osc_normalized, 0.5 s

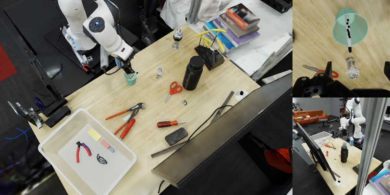R 414 12 164, 18 31 -93, -73 68 9, 88. Camera 900 -415 1029, -31 34 -89, 75 67 0

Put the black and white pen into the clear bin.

[0.000, -0.007, -0.009, -0.007, -0.009, 0.003, -0.99]
